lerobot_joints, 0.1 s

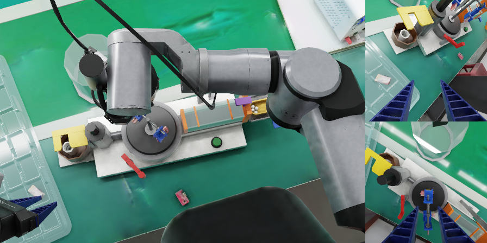R joints -91 -23 64 -78 -76 89 -48, 403 45 204, 15 10 -98, 53 -85 0, 36. L joints 15 70 4 -106 111 61 125, 273 290 137, 24 -67 -70, -51 -70 49, 50. Camera 138 21 1119, 22 -7 -97, -29 -96 0
{"right_j1.pos": -91.5, "right_j2.pos": -23.1, "right_j3.pos": 64.2, "right_j4.pos": -78.2, "right_j5.pos": -76.3, "right_j6.pos": 88.6, "right_j7.pos": -47.8, "right_grip.pos": 35, "left_j1.pos": 15.0, "left_j2.pos": 69.5, "left_j3.pos": 4.4, "left_j4.pos": -105.7, "left_j5.pos": 111.3, "left_j6.pos": 61.2, "left_j7.pos": 125.0, "left_grip.pos": 48}

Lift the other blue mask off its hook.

{"right_j1.pos": -90.1, "right_j2.pos": -22.6, "right_j3.pos": 65.1, "right_j4.pos": -78.0, "right_j5.pos": -75.0, "right_j6.pos": 87.3, "right_j7.pos": -47.0, "right_grip.pos": 35, "left_j1.pos": 15.0, "left_j2.pos": 69.5, "left_j3.pos": 4.4, "left_j4.pos": -105.7, "left_j5.pos": 111.3, "left_j6.pos": 61.2, "left_j7.pos": 125.0, "left_grip.pos": 48}
